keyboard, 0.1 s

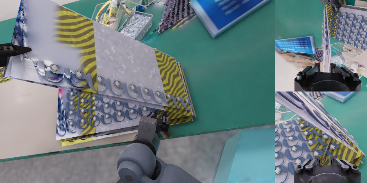R -47 687 231, 20 70 69, 95 5 -31, 22. L -286 250 223, 46 68 57, -78 62 -11, 23. Camera 763, -19 89 42, 98 21 0

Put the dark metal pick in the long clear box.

R> f1 w1 e2 x5 L> x23
